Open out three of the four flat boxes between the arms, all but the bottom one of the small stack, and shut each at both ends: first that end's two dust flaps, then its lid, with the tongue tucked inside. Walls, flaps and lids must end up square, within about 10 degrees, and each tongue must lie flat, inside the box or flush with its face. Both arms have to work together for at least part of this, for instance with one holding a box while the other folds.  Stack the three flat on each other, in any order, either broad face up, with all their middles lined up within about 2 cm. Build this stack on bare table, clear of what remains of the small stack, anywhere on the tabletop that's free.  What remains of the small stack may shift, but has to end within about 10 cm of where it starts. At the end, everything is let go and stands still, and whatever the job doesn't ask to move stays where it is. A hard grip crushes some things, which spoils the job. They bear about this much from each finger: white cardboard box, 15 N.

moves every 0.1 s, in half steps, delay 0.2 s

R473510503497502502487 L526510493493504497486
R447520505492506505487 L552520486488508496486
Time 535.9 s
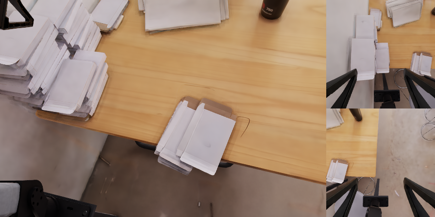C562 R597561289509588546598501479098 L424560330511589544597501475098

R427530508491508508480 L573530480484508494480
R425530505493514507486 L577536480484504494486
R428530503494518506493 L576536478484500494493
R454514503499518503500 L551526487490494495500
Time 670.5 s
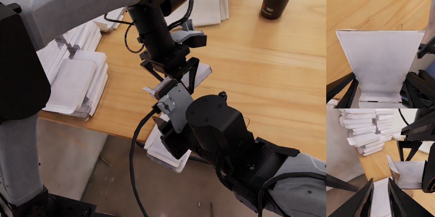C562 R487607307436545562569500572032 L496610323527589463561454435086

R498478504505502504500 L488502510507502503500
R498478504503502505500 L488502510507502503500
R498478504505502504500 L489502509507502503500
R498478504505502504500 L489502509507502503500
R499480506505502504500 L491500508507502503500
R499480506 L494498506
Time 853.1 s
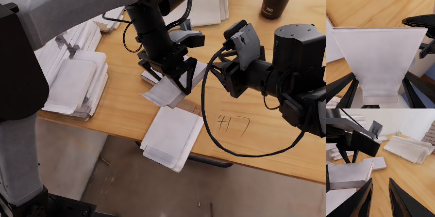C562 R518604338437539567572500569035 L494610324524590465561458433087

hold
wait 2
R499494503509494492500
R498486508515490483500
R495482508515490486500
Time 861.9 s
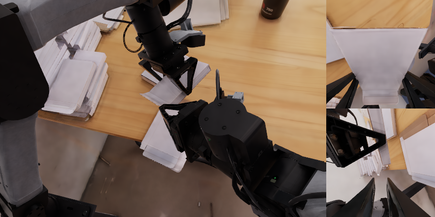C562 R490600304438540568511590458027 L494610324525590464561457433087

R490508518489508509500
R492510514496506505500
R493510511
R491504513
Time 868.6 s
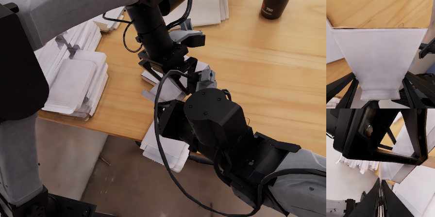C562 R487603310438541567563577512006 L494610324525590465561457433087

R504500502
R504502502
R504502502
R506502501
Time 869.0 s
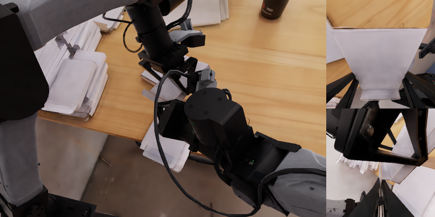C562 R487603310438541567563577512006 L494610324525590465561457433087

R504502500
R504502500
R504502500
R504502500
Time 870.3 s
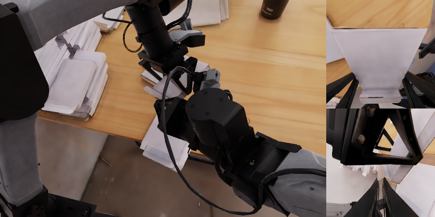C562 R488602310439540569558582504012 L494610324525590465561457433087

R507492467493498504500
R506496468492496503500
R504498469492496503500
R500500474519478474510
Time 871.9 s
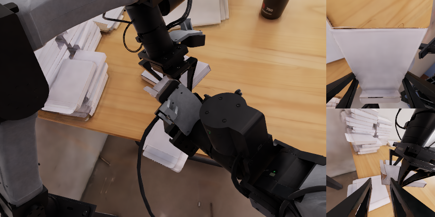C562 R492599308440541569563471572040 L494610324525590465561457433087

R488490484498490501500
R488490484498492504500
R489488486498492504500
R489490486498492504500
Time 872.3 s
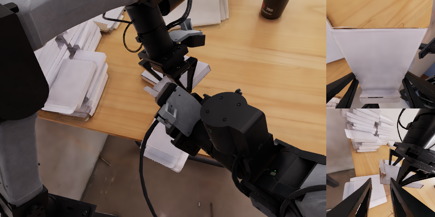C562 R493599308441542569560467572040 L494610324525590465561457433087

R488494489497494502500
R491496494
R494496499
R496492500
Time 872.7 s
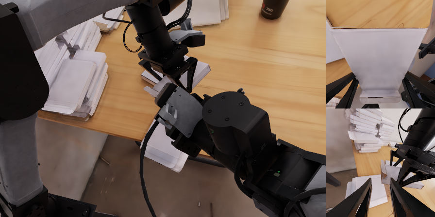C562 R492599306439543567559468574040 L494610324525590465561457433087

R497492502
R497494502
R497492502
R497494502
hold
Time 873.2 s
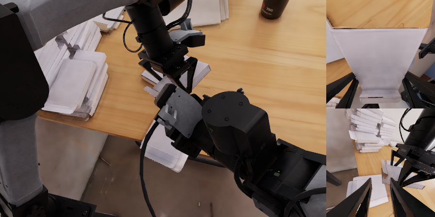C562 R492598306438542566558468575040 L494610324525590465561457433087

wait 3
R502502503501498502500
R503504508502496503500
R497508514
R491518515
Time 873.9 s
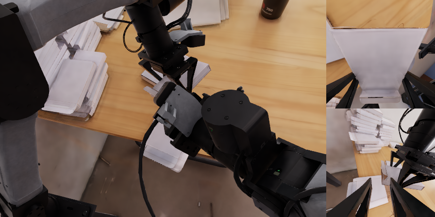C562 R491597306438541566559469575040 L494610324525590465561457433087

R488530522
R485534529
R487534527
R488530526
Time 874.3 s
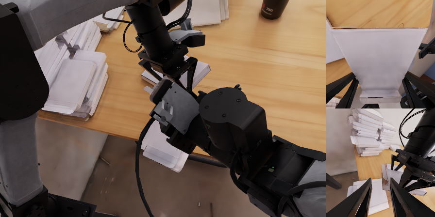C562 R489597308436539566558469575040 L494610324525590465561457433087

R492526517
R494524509
R494522502499500498500
R493522500497502499500
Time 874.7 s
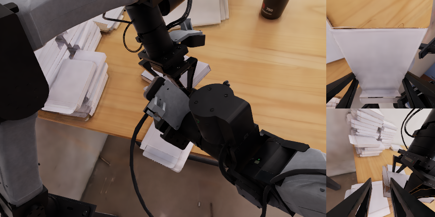C562 R486599310436539566558469575040 L494610324525590465561457433087

R493524500494504502500
R490526495490506504500
R490524495486508509500
R492524495483512511500
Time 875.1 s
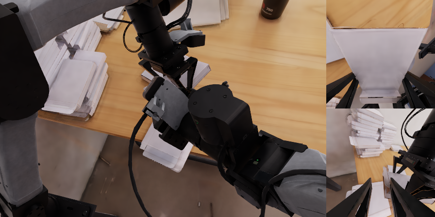C562 R485599310435539565559471576040 L494610324525590465561457433087

R493524497482512513500
R494526499481514515500
R497528499482514513500
R499532498481512512500
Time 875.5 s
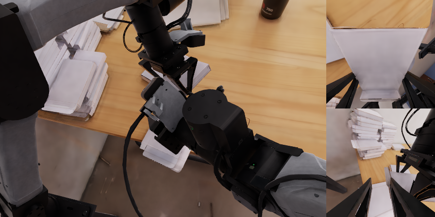C562 R484598308434538565563480575040 L494610324525590465561457433087

R502532499487510506500
R503532501491506501500
R504534502493504497500
R504534502495504496500
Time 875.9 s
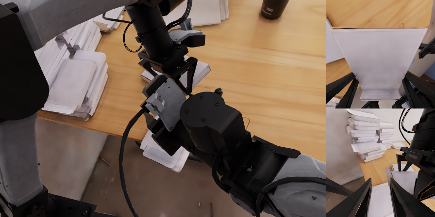C562 R483598308434537566567490573040 L494610324525590465561457433087

R504534502495504496500
R506534501497504495500
R507532500496502493500
R509530499496502493500
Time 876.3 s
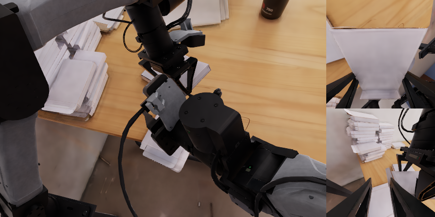C562 R482599308434536566568491573040 L494610324525590465561457433087

R509528499496502493500
R509526499496502493500
R509522499497502495500 L501498497
R509518499 L501498494
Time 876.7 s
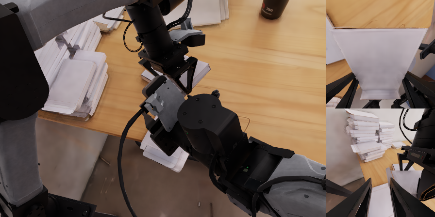C562 R482600308434537566568491573040 L494611325525591466561458433087

R509516499 L501496494
R508512502 L501496494
R508506505 L501498494
R507498507 L501498494
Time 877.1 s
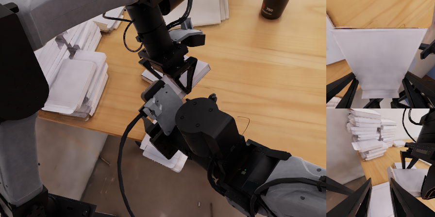C562 R482602306434539564567491574040 L494611325525591466561459432087

R507492507 L501498494
R504482510
R504482510
R504482510
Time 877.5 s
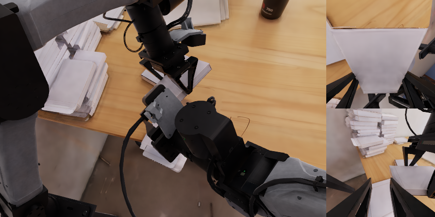C562 R482605306435542564567491574040 L495610324526590465560457433087

R504482510
R504488507
R505494504
R507500503
R510508501
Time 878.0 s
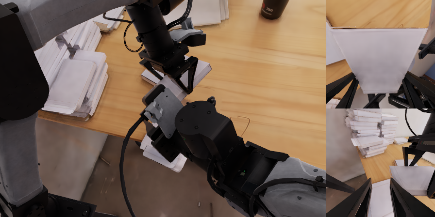C562 R482604306435541564567491574040 L495610324526590465560457433087

R510510501
R510514501
R513516501 L496500500
R514520503 L496502500
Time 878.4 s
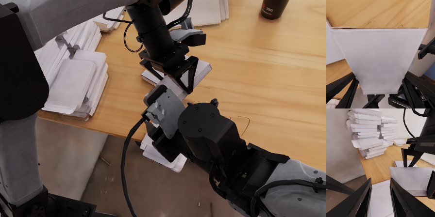C562 R482604306434539565567491574040 L495610324527590465561456434087

R515520505 L496502500
R516518506 L496502500
R514514508 L496502500
R507504507 L498502504
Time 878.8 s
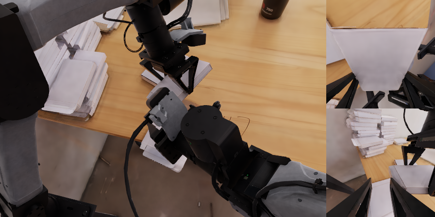C562 R484606306435540564567491574040 L495610324526590464561456434087

R499506498 L501500509
R499506498 L501500509
R499504498 L501500509
R498504497 L500500507
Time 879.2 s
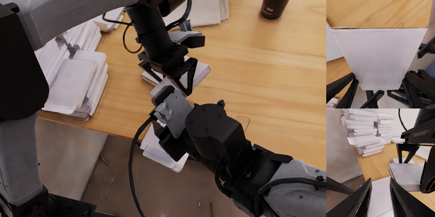C562 R486606307436540566569491572040 L495610323526589463561456435086

R496504498 L499500506
R496504498 L499500506
R498504497 L500498504
R498504497
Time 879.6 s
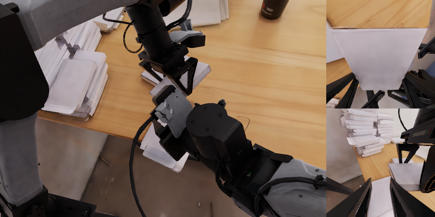C562 R486607308436539566569491572040 L495610324526590464561456434086

R498502497
R498502497
R498502497
R498502497
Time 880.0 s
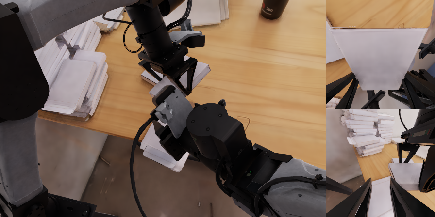C562 R486607308436539566569491572040 L494611324525590465561457433086

R498502497
R498502497
R498502497
R496500486
R492498477
R507484455
R523466438
R517454444503498505500
R509448459492508510500 L495500522506496510500
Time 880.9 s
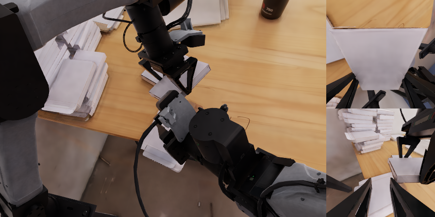C562 R490610304439544566569489571040 L494610324525590465561457433086

R513464468478522509500 L487502544515490519500
R517464468473528513500 L481512571519486526500
R517442475477532519500 L471534582514482534500
R506430484485528521500 L469548574509484532500
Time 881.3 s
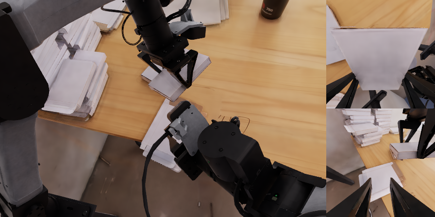C562 R497611297447554565574493567040 L494605329523594473563465431086

R506428487486530523500 L463556580511482533500
R511434484483530522500 L459556588514480534500
R508438483485528521500 L462552578512482530500
R508436486486528523500 L462568574513482532500
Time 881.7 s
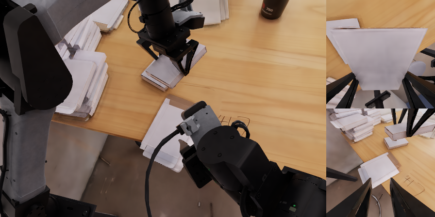C562 R503609294456561566583499556040 L492608338513597480569477431086

R511438484483530522500 L461582570514480534500
R508442486488526522500 L466580559512482530500
R513442487484530524500 L471582547507484522500
R523448483480534520500 L475580535504488514500
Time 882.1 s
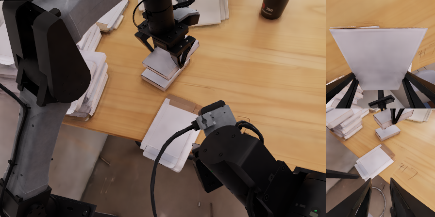C562 R510608291466570564591506542040 L489614348502599488575491434086

R532456487475540521500 L476574522500490512500
R532458494476542522500 L472574504494492513500
R533472503474544523500 L475564502493492511500
R523480507477540524500 L477556501492492510500
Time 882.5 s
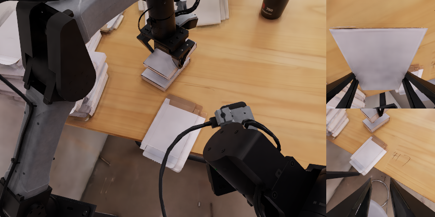C562 R519608287480580556597510521040 L488621353498600494577497436086

R506478506483528522500 L479548501494492509500
R495486508484522520500 L479548501494492509500
R491492508484520515500 L477548501494492509500
R491496508485518514500 L478548502494492509500
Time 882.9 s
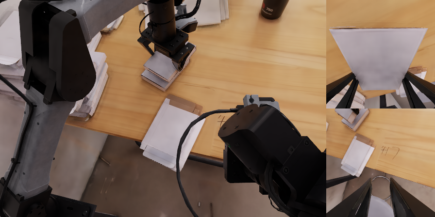C562 R526609287486585550599516501040 L488623353498600493577497436086

R491494508487516513500 L478546499494492509500
R488488507490512514500 L479542501494492509500
R485486510489514512500 L478540499494492509500
R484486508486518511500 L479540501494492509500
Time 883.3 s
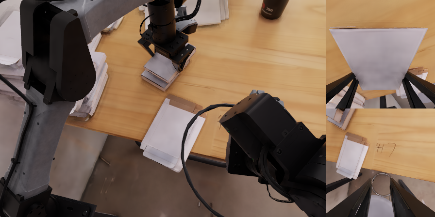C562 R528612288490589544598516491040 L488624353498600493577497436086

R483488511484520512500 L478538502494492509500
R483488511485520514500 L479538501494492509500
R481484507480526513500 L481538500494494509514
R478480502474532512500 L486532500494496506512
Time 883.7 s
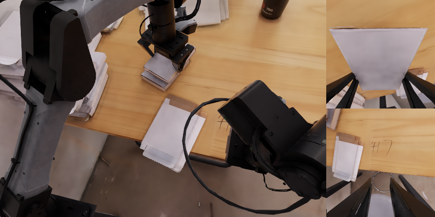C562 R530614289493593537597515480040 L488624353497600493577497437086

R473476505482524513500 L493518500498498504507
R472476508495516515500
R476478503499508513500
R478478502500504512500
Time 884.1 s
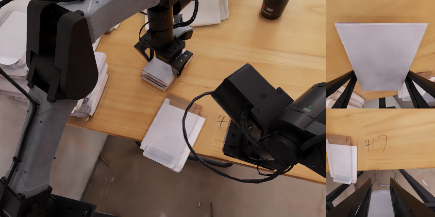C562 R530615289497596526594512467040 L485629353494599490579499439097

R479478504501504509500
R481478503501502509500
R485482502502502506500
R489490498
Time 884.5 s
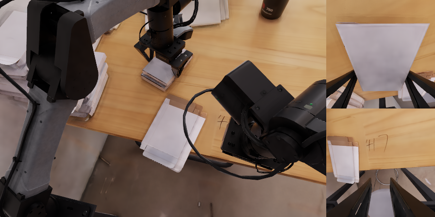C562 R529614289495596526592514464040 L485629353494599490579499439097

R493494500
R496496500
hold
hold
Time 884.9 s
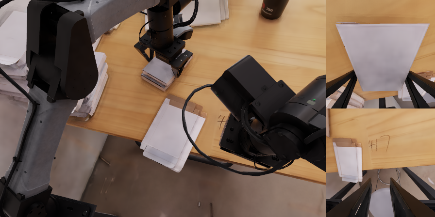C562 R528612290494596526591516463040 L485629353494599490579499439097

hold
R490502504500498500494 L502488499
R482504509497500499494 L502480499
R471510514496502500490 L503462501
R464518518494502499493 L504446502
R461522517494502499491 L508436509
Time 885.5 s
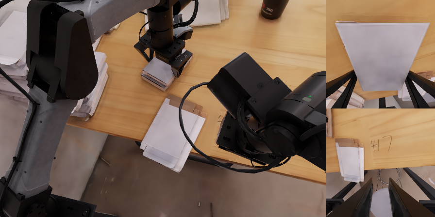C562 R525612291493596526591516463032 L485627352493599489579499439097

R461522520494504499494 L507438507
R462524519496504500490 L498456482502496489500
R462526519496504500493 L491476456500490481500
R467526516496504500491 L478474424496488479484
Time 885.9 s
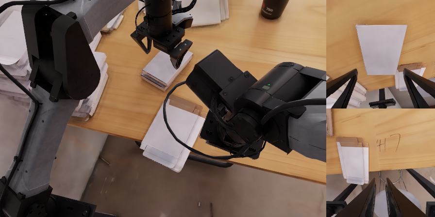C562 R520615294494597523591515462021 L485619353494599491579499439097

R467524516497504502494 L478448417499486472484
R472522515 L484442418502486470492
R472522515497504502500 L483458416501486471467
R472526515 L483476414497486473467
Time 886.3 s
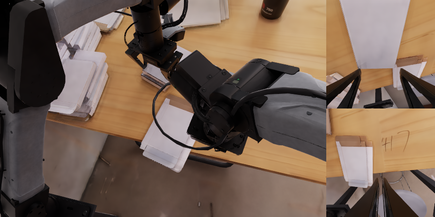C562 R514619297495598521590514460011 L480620340503599490582491443082

R474526514 L483486414496486474485
R477528512497502499489 L487496420496488474467
R477524512498502501489 L492500432497488476467
R479522511 L493502440496490479484
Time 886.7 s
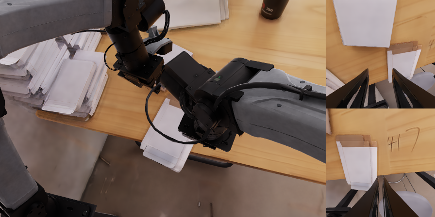C562 R510622299495598519590513458000 L476621327514598490584483449033

R482518509 L497500450497492481500
R484516508498502501500 L500496460498494482500
R488516507 L502494470498494482483
R490516506 L505494478499494484483
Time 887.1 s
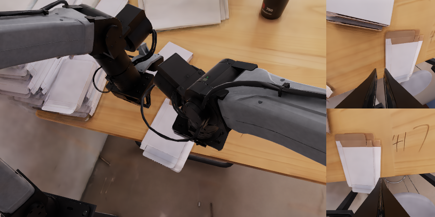C562 R508624300495598518590513457000 L474625320521597490585477452017

R492514505 L505494482499494484500
R492514505 L505492485499494484500
R492512505498500501500 L505490485499494484500
R490514504 L505490485499494484500
